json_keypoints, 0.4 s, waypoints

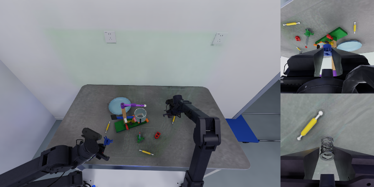R 456 -269 71, 34 12 -93, -33 94 0, 24. L 153 161 219, 57 -29 -77, 44 90 -1, 14. Camera -75 -39 849, 70 1 -71, 2 -100 0
{"right": {"points": [415.9, -283.9, 183.3, 463.5, -290.0, 71.2, 449.2, -248.6, 71.4]}, "left": {"points": [83.8, 195.0, 311.1, 160.1, 175.8, 218.9, 145.3, 145.6, 219.1]}}

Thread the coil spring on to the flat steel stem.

{"right": {"points": [394.7, -283.6, 197.2, 437.2, -278.8, 84.6, 431.0, -259.8, 84.9]}, "left": {"points": [83.6, 195.0, 310.9, 157.1, 169.8, 218.9, 148.4, 151.8, 219.0]}}
